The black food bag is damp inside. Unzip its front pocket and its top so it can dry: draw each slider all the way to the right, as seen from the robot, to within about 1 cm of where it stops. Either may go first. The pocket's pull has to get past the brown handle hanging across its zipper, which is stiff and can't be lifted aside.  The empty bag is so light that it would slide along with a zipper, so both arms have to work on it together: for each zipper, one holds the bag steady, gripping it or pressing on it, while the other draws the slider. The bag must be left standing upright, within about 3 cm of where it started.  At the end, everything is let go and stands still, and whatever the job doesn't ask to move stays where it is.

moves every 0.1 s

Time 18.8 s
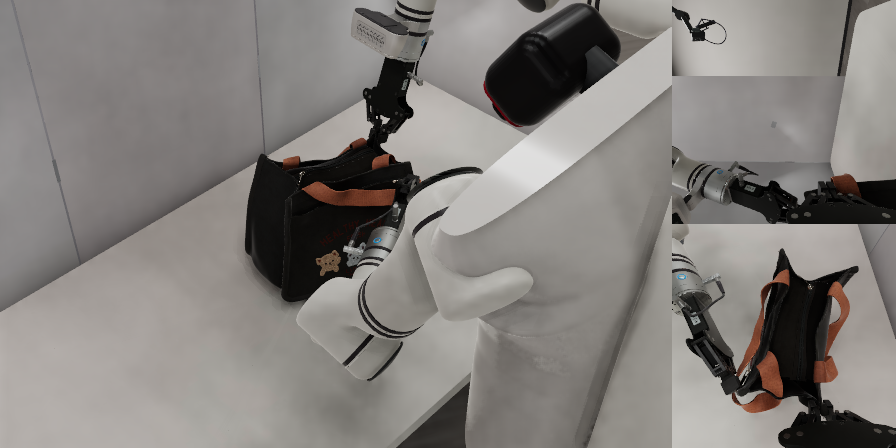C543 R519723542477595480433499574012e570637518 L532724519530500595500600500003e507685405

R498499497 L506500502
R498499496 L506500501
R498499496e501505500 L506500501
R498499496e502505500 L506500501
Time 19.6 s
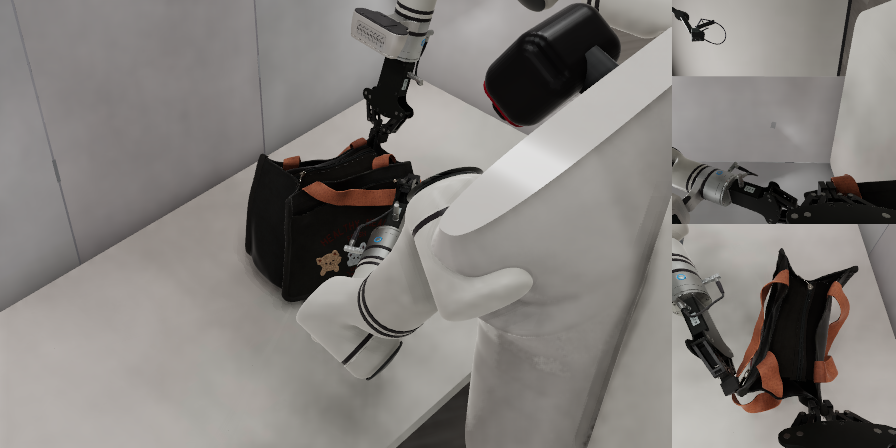C543 R519723542478595480433499574012e570637518 L532724520531500595500600500003e507685406

R498499496 L505500501
R498499496 L506500501
R498499496e502505500 L505500500
R498499496e502505500 L505500500
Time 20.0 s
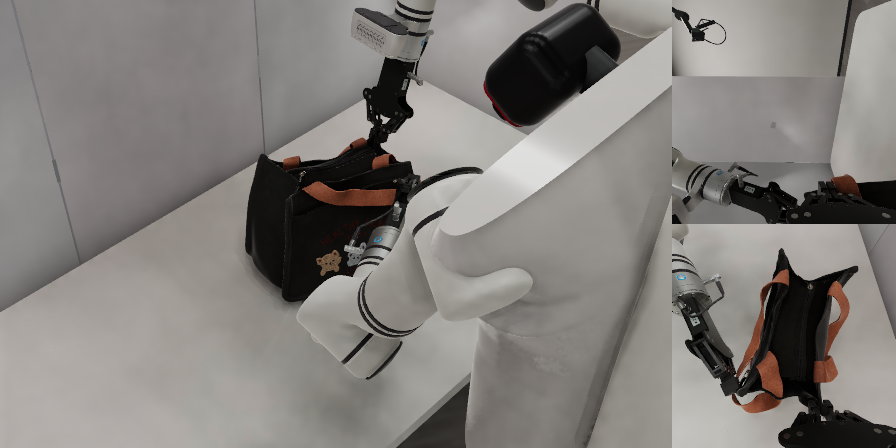C543 R519723542478595480433499574012e570636517 L532724520531500595500600500003e507685405

R498499496 L505500500500501500514
R498500496 L505500499500501500507
R498500496 L498494488498499497507
R498499495 L490490477495497494500
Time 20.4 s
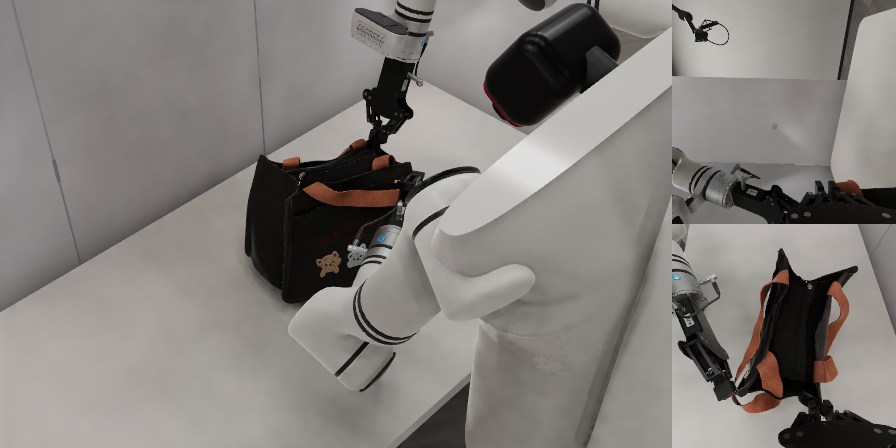C543 R519723540477595478433501574012e570636517 L533722517530501595503600498011e504685400

L480487479491493491500
R501501506 L479488487489491489500
R501500504 L479491489488491488500
R501500502 L481491489488491488500
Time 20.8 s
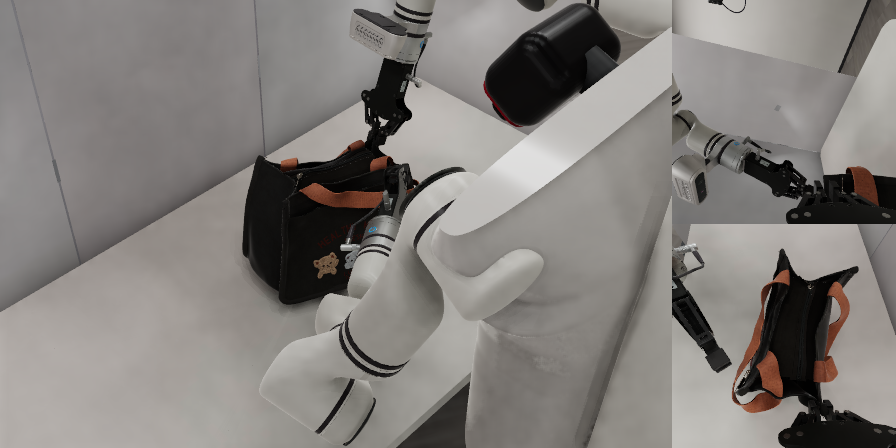C543 R518723540477595479433500574012e570636517 L526714512520510597520597486012e500685384

L483489490488491488500
L484490491488491488500
L484491492488491487500
L486492492488491487500
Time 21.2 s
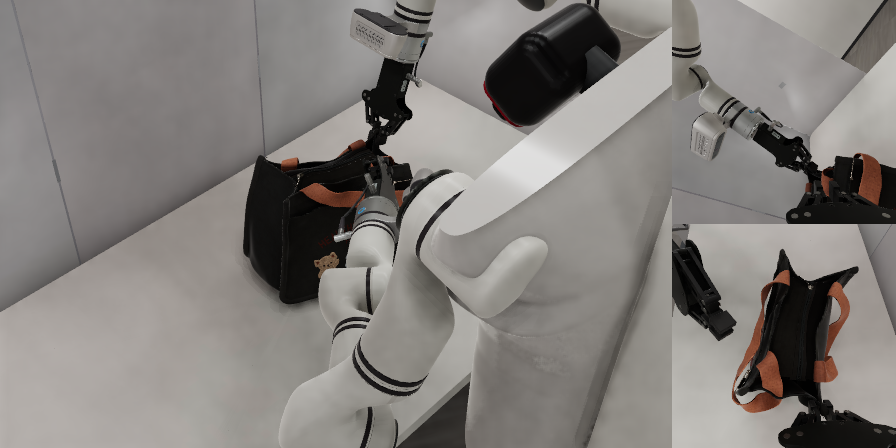C543 R519723541477595479433500574012e570636517 L518709508510524596539588474012e506687376

L487493494489491487500
L487494495489491487500
L487495496489492487500
L487495498490492487500e493500517
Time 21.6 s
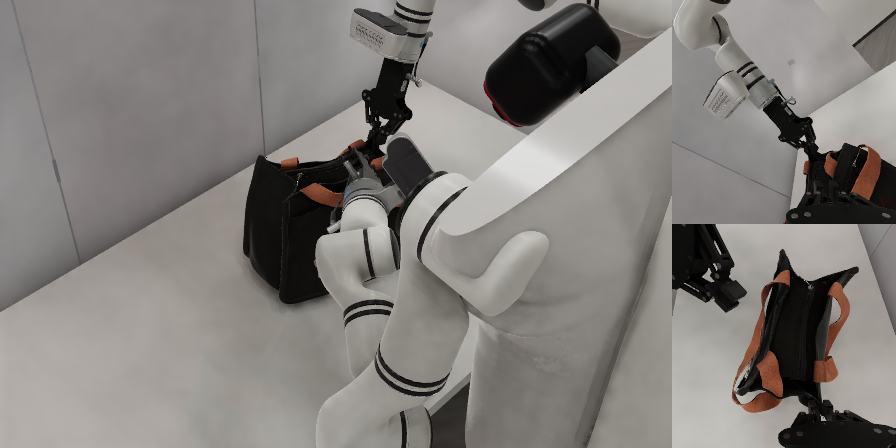C543 R519723541477595479433500574012e570636517 L512706506504538592560573467012e513690379

L488497500490492488500e482497520
L486497500490493491500
L486500500489493490500
L489500502490493488500e475490526
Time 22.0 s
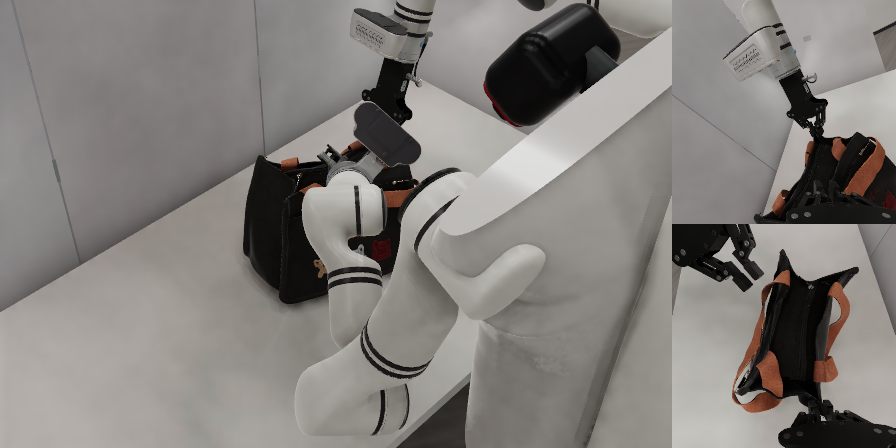C543 R519723541477595479433500574012e570636517 L505706505500552585576556466012e507688388

L490501504490493488500e468485524
L483503503489493490500
L485503503489493489500
L487504503490493488500e474480522
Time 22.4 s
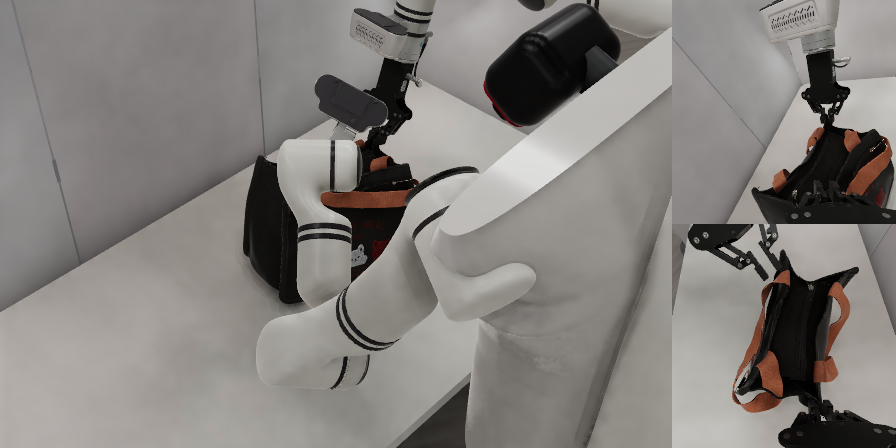C543 R519723541477595479433500574012e570636517 L498708506501565576588535469012e497682398

L488503503490493488500e472476519
L483503502489493490500
L492500502494496495500
L495500502495497495500
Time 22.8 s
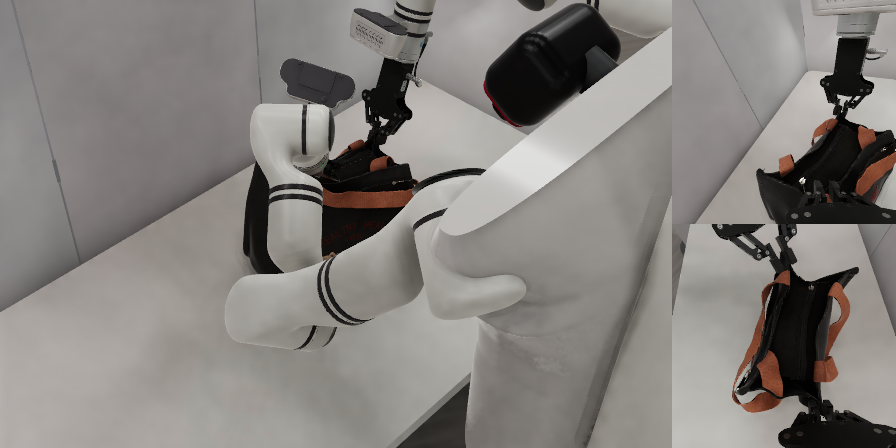C543 R519723541477595479433500574012e570636517 L493710506503574567595519474012e489675405

L492502502494495492500e488484511
L490501502494495493500e487483510
L495499502497498497500
L497499502498498497500
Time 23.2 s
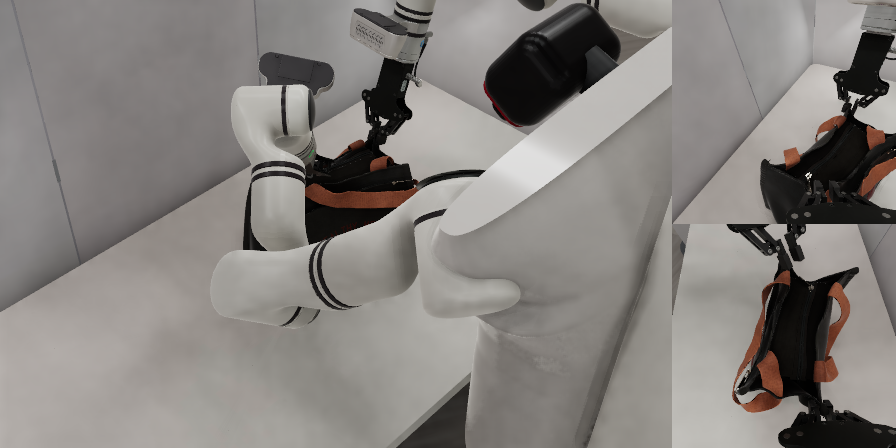C543 R519723541477595479433500574012e570636517 L489710507506578562597510478012e486670408

L496501501497497495500
L495501501496497496500
L496501502496498496500
L496500502497498496500
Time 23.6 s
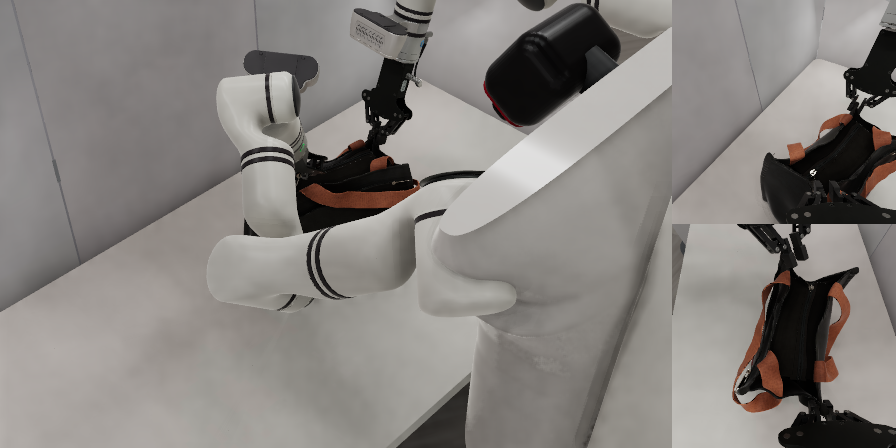C543 R519723541477595479433500574012e570636517 L487711507508581558598503482012e485667411

L496500501497497496500
L499500501498498498500
hold
hold
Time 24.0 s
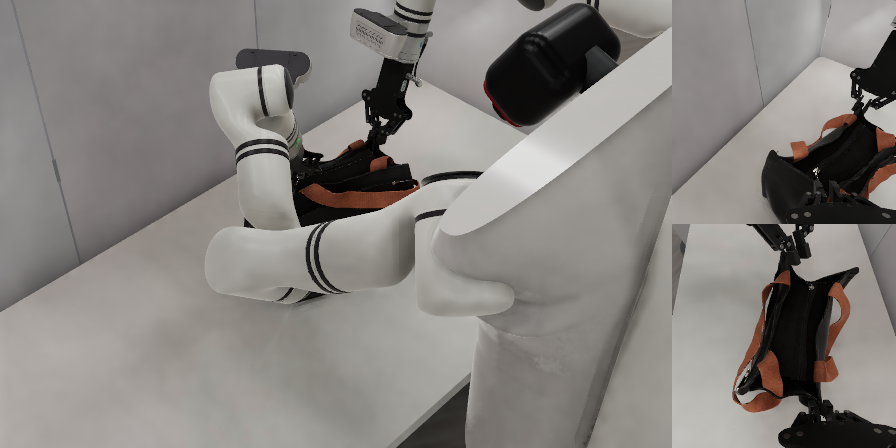C543 R519723541477595479433500574012e570636517 L486711507509582557599500484012e484666413

hold
L501504506500501500500
L501508511
L502509512500502499500
L502508511
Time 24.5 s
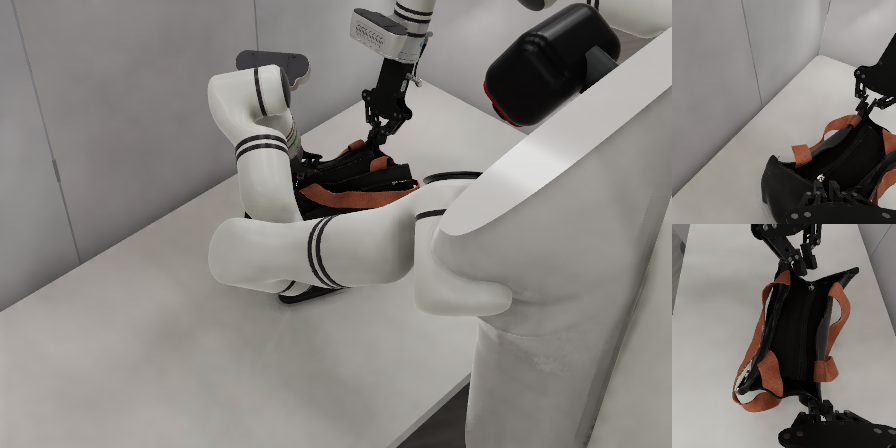C543 R519723541477595479433500574012e570636517 L486715510510582556598500483012e485665415

L502505509
L503504507
L502505505
L502506504
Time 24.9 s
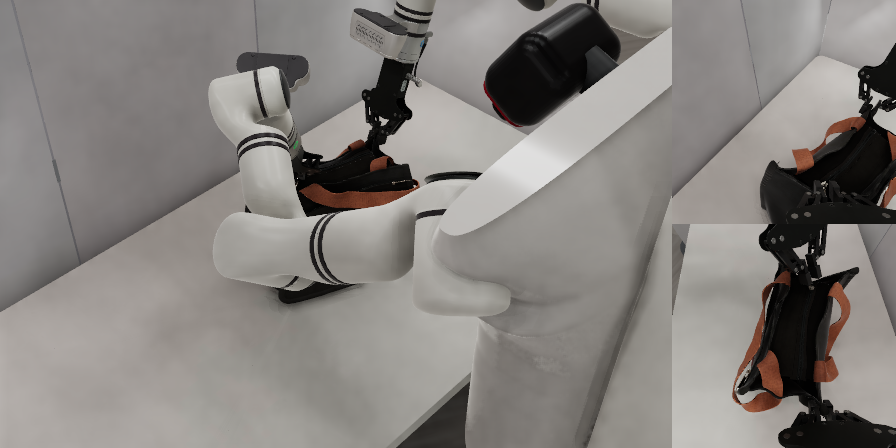C543 R519723541477595479433500574012e570636517 L486717513511582556598499483012e486665416

L502504503
L502503503
L501504504
L502504503500501501495
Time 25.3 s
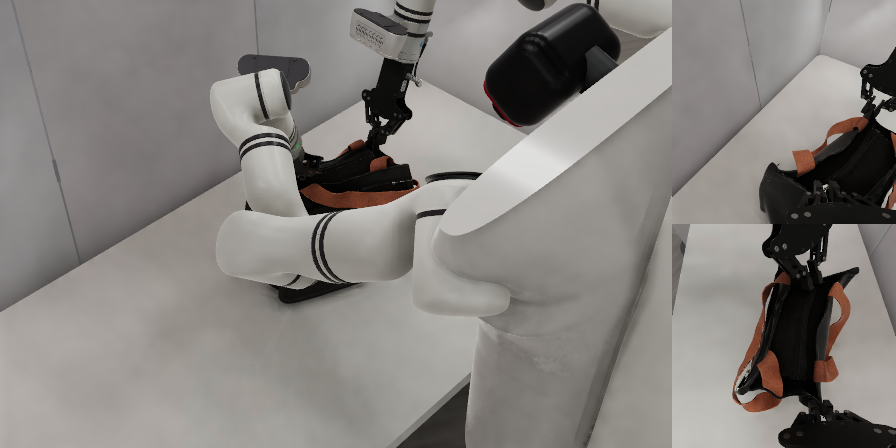C543 R519723541477595479433500574012e570636517 L486718514511582556598499482010e487665417

L502503502500501501495e497497499
L502502502500500500490e496496499
L499500501500500499494
hold
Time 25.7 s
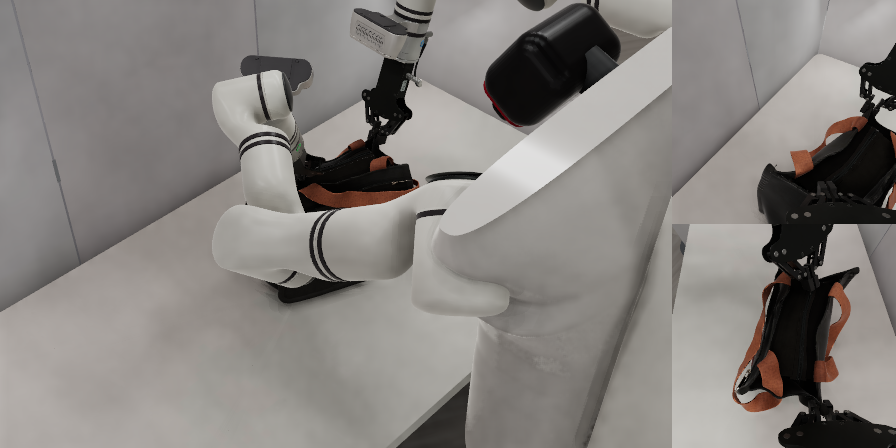C543 R518723541477595479433500574012e570636517 L487719514511582556598499481003e486664417

hold
hold
hold
L502500502
L505500504
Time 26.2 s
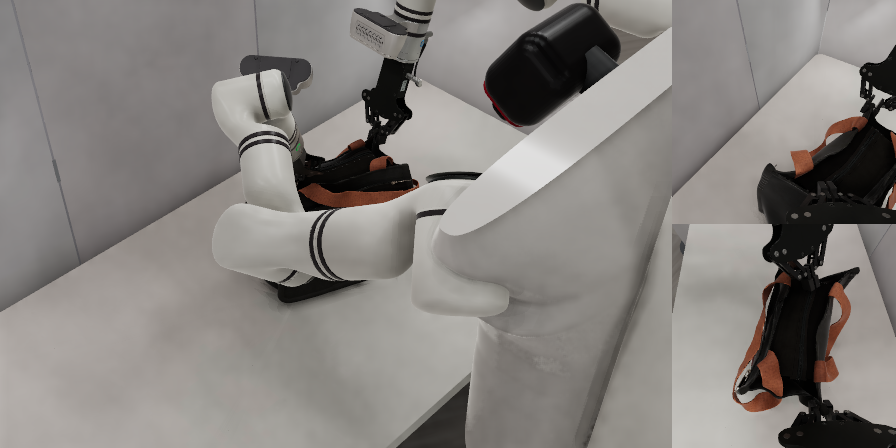C543 R518723541477595479433500574012e570636517 L487719515511582556598499482003e486664417

L509500506
L513500508
L519500511
L526501515
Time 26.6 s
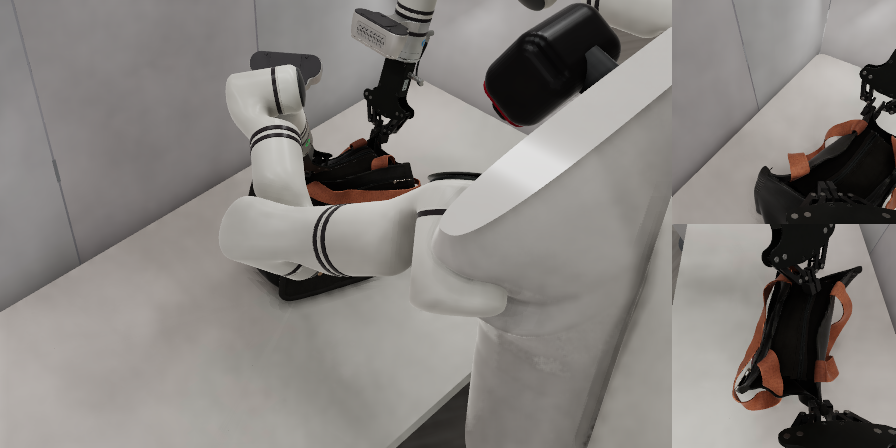C543 R520723542478596481433500574012e570636517 L490719517509583556599501483003e488663420

R497499497 L534501518
R493497494 L540500520
R489496491498500503490 L544499522502503498497
R485495488497500504490 L546497522503503497497e510494514
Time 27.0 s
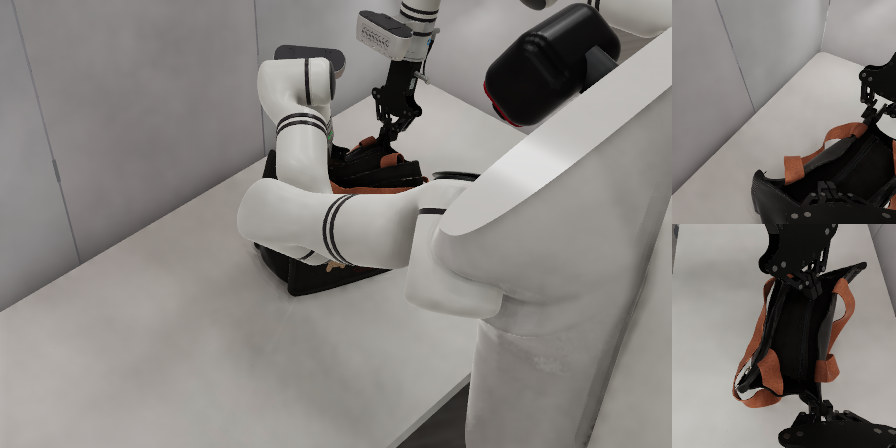C543 R524725545482597483433500575011e570636518 L496721522505584554599504485003e492662425

R482494485496500505490 L543496519503503496497e506493511
R481493484496499506490 L542496518503504495497
R495498497 L520499510
L514501507
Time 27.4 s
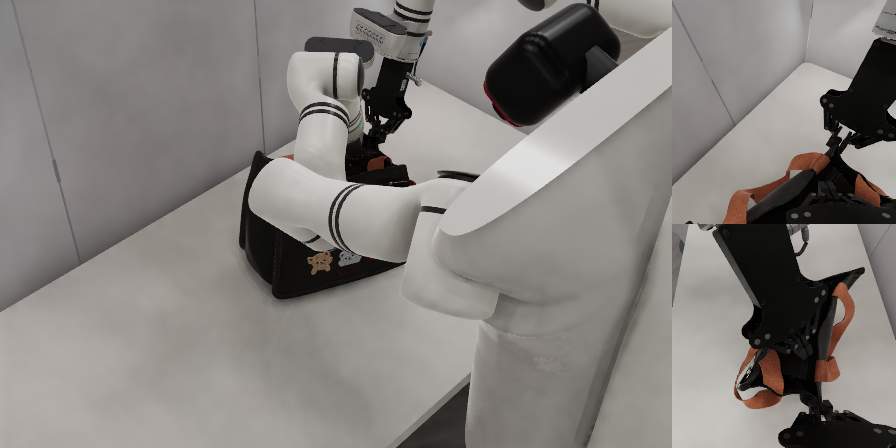C543 R518723541477595480433500574011e570636517 L508720528510582557598500482002e495660429

L513501506
L509500505e499492505
L508500504e497491504
L505499503
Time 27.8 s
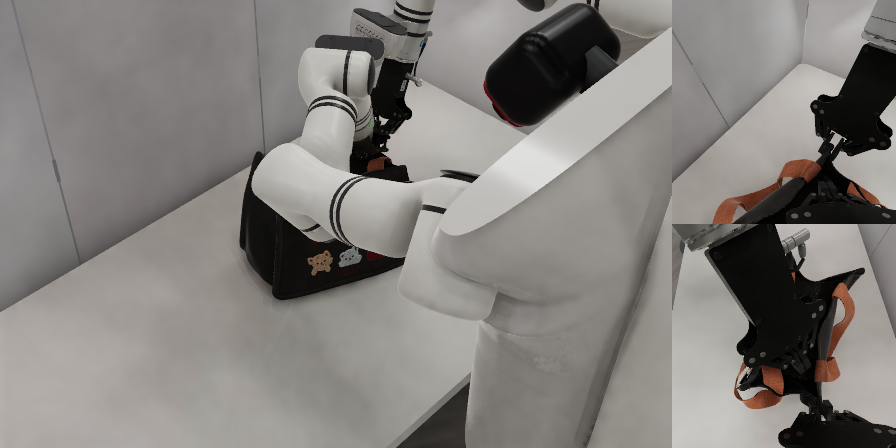C543 R518723541477595479433500574011e570637517 L512720529510582556598500482002e495658431

L506500504
L507500504
L505500503
L504498501501501500514
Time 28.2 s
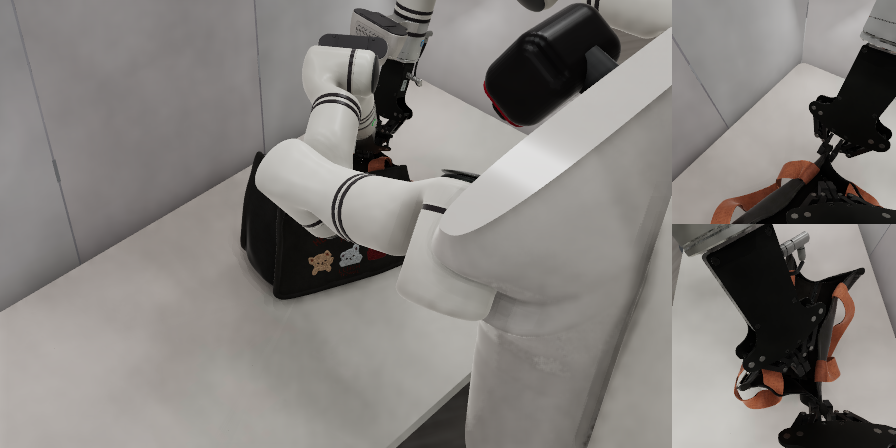C543 R519723541477595480433500574011e570637517 L512720530510582556598500482004e496657432

L504496500501501499507e493493500
L503497500e494493500
L500498501
L502499501
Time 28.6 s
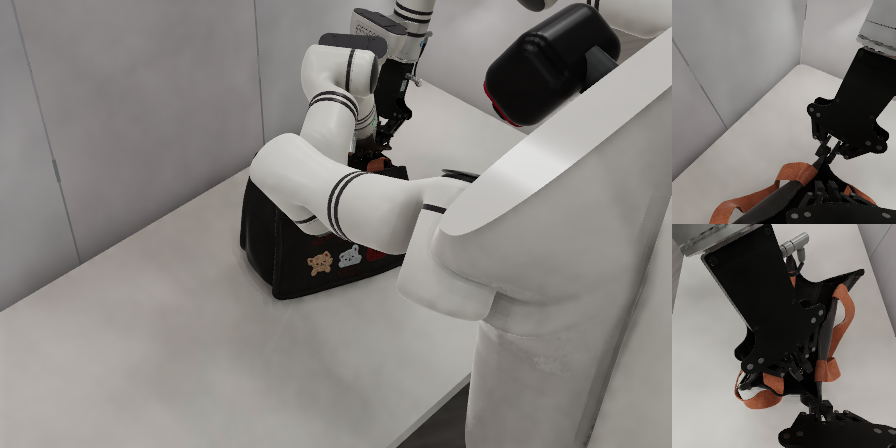C543 R518723541477595479433500574011e570637517 L513720530511582557598500482009e494656431

L502499501
L502499501
L502499501
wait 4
L499488492
L497475484
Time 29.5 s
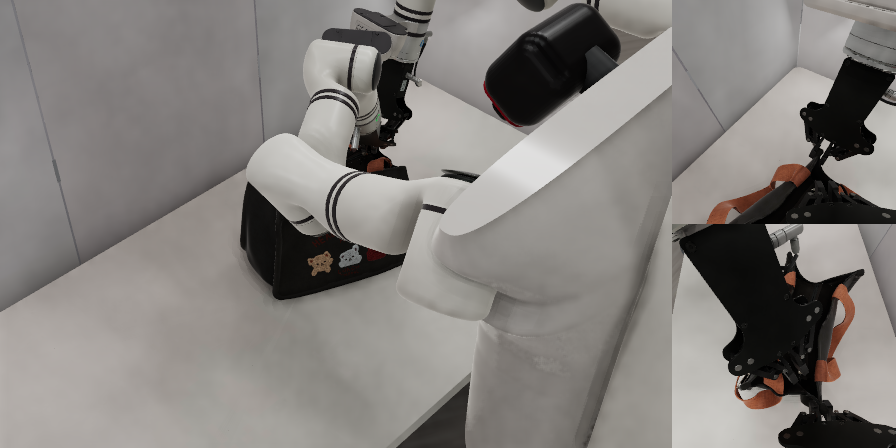C543 R518723541477595479433500574011e570637517 L515715528512581557598499481009e492655430

L493483487
L490484487
L494476484
L492476487
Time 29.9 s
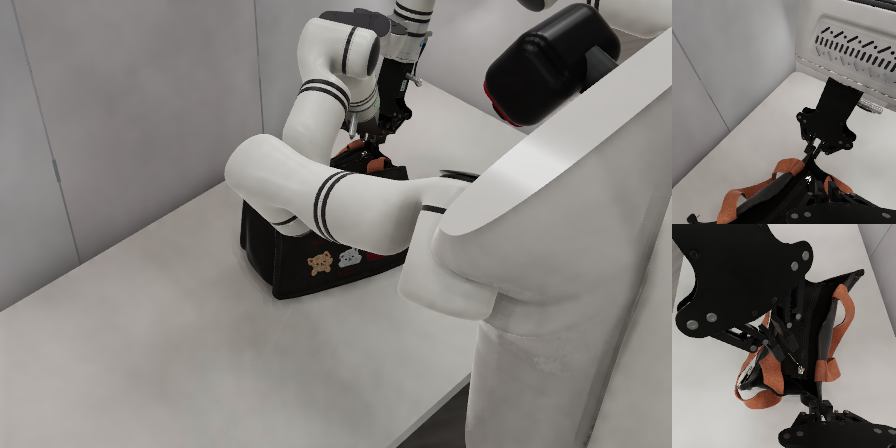C543 R518723541477595479433500574011e570637517 L513706523512581557598499481009e488653428

R503500498499500500490 L493490492
R505500496499499500490 L495499497
R506500494498498500490 L497501499
R506501494 L498501499
